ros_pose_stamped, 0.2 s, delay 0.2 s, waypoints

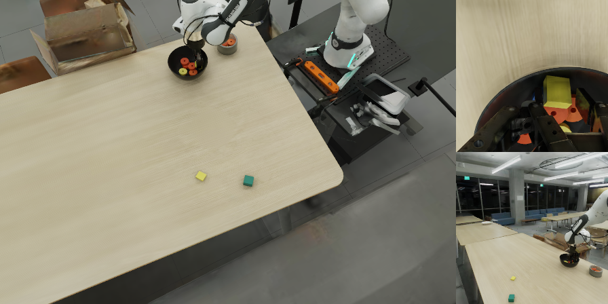R 546 -293 43, 0 0 -100, 32 95 0, 37. Camera 1014 682 1303, -25 -38 -89, -85 53 0
pose: {position: {x: 0.5461, y: -0.2927, z: 0.0427}, orientation: {x: -0.164, y: -0.987, z: 0.000, w: 0.001}}
gripper: {position: 0.0374}

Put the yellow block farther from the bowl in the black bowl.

pose: {position: {x: 0.5461, y: -0.2932, z: 0.0515}, orientation: {x: -0.165, y: -0.986, z: -0.001, w: 0.000}}
gripper: {position: 0.0368}
